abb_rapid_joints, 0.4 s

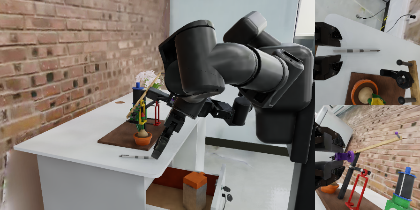R joints -4 -65 64 -144 -98 -42 11, 354 -50 147, 76 60 24, 37 -9 -93, 18. L joints 54 116 39 -153 142 -18 74, 345 199 28, 45 10 -89, 23 -97 0, 20. Camera 55 958 423, 34 -90 -27, -94 -35 0
T_ROB_R: MoveAbsJ [-4.5,-64.7,63.8,-143.8,-97.9,-41.6,11.2], vmax, fine, tool0;
T_ROB_R: g_MoveTo 18.0;
T_ROB_L: MoveAbsJ [53.5,116.4,39.4,-153.4,141.7,-18.2,74.4], vmax, fine, tool0;
T_ROB_L: g_MoveTo 19.5;

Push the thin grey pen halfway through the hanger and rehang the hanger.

T_ROB_R: g_MoveTo 0.0;
T_ROB_L: MoveAbsJ [54.4,117.2,39.0,-152.4,140.9,-18.7,73.6], vmax, fine, tool0;
T_ROB_L: g_MoveTo 20.8;
